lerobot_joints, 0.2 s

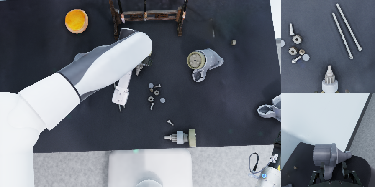R joints -47 60 -16 -122 82 -64 -41, 297 -435 98, 80 -51 -32, -58 -50 -65, 39. L joints -89 8 115 -53 33 -47 -42, 546 61 78, 17 -4 -98, 24 97 0, 62. Camera 294 10 868, 16 5 -99, 4 -100 -4
{"right_j1.pos": -46.8, "right_j2.pos": 60.0, "right_j3.pos": -15.6, "right_j4.pos": -122.3, "right_j5.pos": 82.3, "right_j6.pos": -64.5, "right_j7.pos": -40.9, "right_grip.pos": 57, "left_j1.pos": -88.6, "left_j2.pos": 7.8, "left_j3.pos": 114.6, "left_j4.pos": -52.8, "left_j5.pos": 33.4, "left_j6.pos": -46.6, "left_j7.pos": -41.6, "left_grip.pos": 90}

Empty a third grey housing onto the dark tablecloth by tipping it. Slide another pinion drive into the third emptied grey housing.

{"right_j1.pos": -48.9, "right_j2.pos": 57.3, "right_j3.pos": -12.7, "right_j4.pos": -122.5, "right_j5.pos": 80.9, "right_j6.pos": -62.4, "right_j7.pos": -40.5, "right_grip.pos": 58, "left_j1.pos": -88.6, "left_j2.pos": 7.8, "left_j3.pos": 114.6, "left_j4.pos": -52.7, "left_j5.pos": 33.5, "left_j6.pos": -46.7, "left_j7.pos": -41.6, "left_grip.pos": 89}
